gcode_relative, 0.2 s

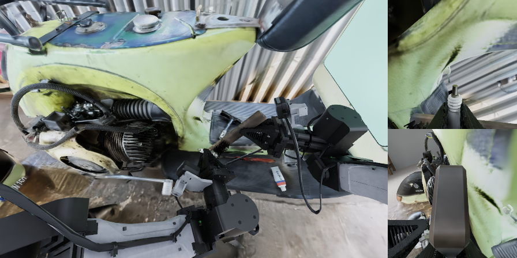R 325 -116 220, 25 97 -4, 92 -25 -28, 11. L 283 -13 167, 98 18 -4, 13 -51 85, 11. Camera 70 16 553, 61 1 -79, 1 -100 0

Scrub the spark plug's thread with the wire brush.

T1 G91 G1 X2.4 Y-2.1 Z-3.2 A-0.3 B3.3 C-3.3 S0.0
T2 G91 G1 X-10.6 Y3.7 Z1.3 A0.5 B0.0 C-0.6 S0.0
